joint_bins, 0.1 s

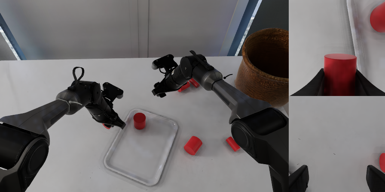R joints 24 135 -115 9 50 -16, 526 -65 87, 36 25 -90, 55 -84 -1, 72. L joints -20 116 -78 -11 45 20, 398 141 63, 18 -15 -97, -59 -81 1, 34. Camera -13 28 730, 62 -1 -79, -2 -100 0

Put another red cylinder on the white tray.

119 134 121 133 128 118 186 116 125 129 131 128 113 0
